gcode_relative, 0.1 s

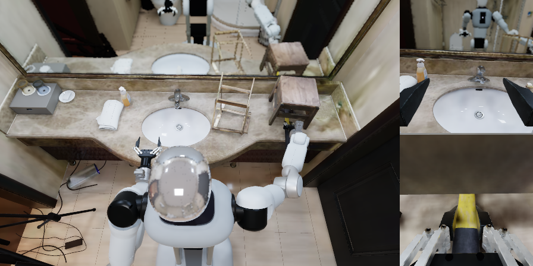R 690 -616 13, 82 -9 -57, -10 -99 1, 30. L 408 236 268, 100 0 4, 0 -100 5, 103. Camera -160 -36 1294, 50 1 -86, 2 -100 1

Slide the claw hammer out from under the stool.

T1 G91 G1 X-3.6 Y0.0 Z0.0 A0.0 B0.0 C0.0 S0.0
